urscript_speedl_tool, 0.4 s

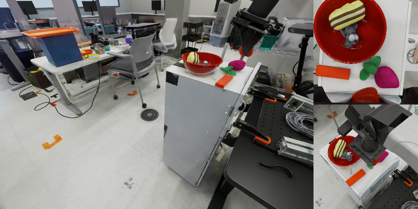R 312 127 457, -20 95 22, 57 -7 82, 45. Camera 226, -1 63 78, 100 1 0

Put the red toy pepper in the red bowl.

speedl(in_tool([0.119, 0.007, 0.001, 0.15, 0.47, -0.53]), a=5)
rq_move(255)
